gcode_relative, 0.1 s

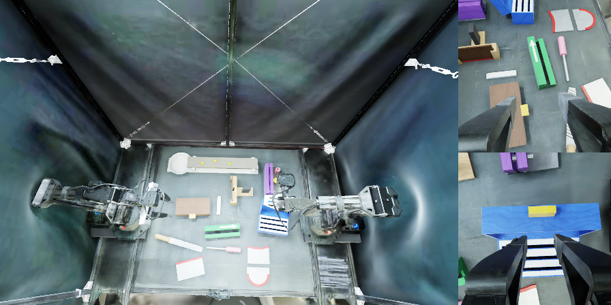R 55 -237 170, 27 -5 -96, -14 -99 1, 25. L -12 214 313, -5 -78 -62, -100 6 0, 40. Camera -218 -1 1239, 44 -1 -90, 2 -100 2

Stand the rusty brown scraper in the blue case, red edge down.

T1 G91 G1 X2.6 Y15.0 Z3.6 A-0.4 B1.1 C0.6 S30.0
T2 G91 G1 X0.4 Y0.0 Z0.3 A-0.2 B0.0 C-0.2 S40.2
